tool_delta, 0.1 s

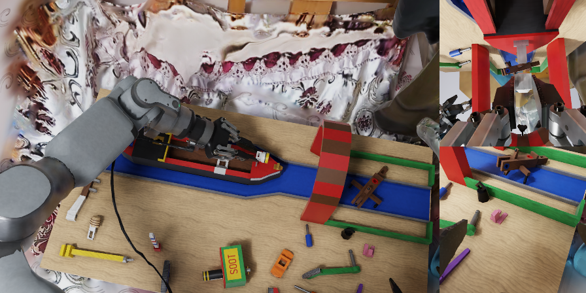R 390 1057 185, -21 57 80, 97 1 25, 100. L 79 1059 444, 85 50 -18, 20 1 98, 17. Camera 1290, 0 92 40, 100 0 0

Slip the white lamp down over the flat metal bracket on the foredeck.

L503501501500500500483
